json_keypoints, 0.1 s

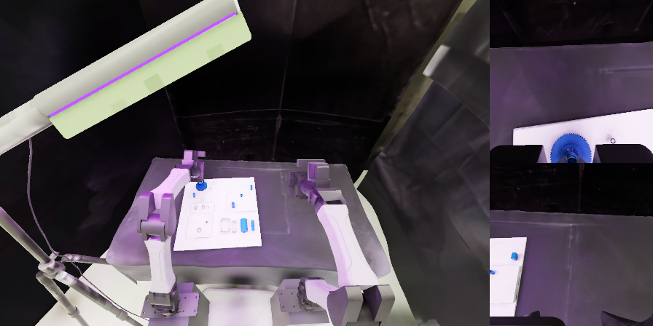R 335 -255 225, 75 -1 -66, -2 -100 -1, 74. L 526 199 68, 64 -7 -77, -10 -99 0, 10. Camera -102 -9 882, 67 -3 -74, -3 -100 1
{"right": {"points": [244.5, -253.5, 303.9, 335.6, -207.8, 225.2, 333.9, -301.4, 224.4]}, "left": {"points": [449.7, 207.3, 160.5, 524.6, 184.4, 68.4, 527.7, 214.2, 68.3]}}

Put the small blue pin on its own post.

{"right": {"points": [244.5, -253.5, 303.8, 335.6, -207.7, 225.0, 333.8, -301.4, 224.3]}, "left": {"points": [430.0, 206.8, 194.6, 510.1, 185.2, 107.0, 512.7, 209.9, 106.9]}}
